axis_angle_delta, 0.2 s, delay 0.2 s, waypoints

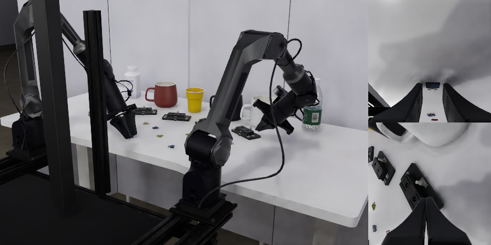R 421 -250 36, 22 69 -69, 31 -72 -62, 0. L 190 89 16, 2 -50 -87, 100 5 0, 25. Camera -826 -796 500, 79 53 -32, 56 -83 0

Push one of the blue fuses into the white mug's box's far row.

right position: -0.1 -0.1 -1.5; rotation: -0.93 0.37 -0.06 0.5
left position: -0.1 0.0 0.0; rotation: 0.65 -0.44 0.62 0.2; gripper: 0.0
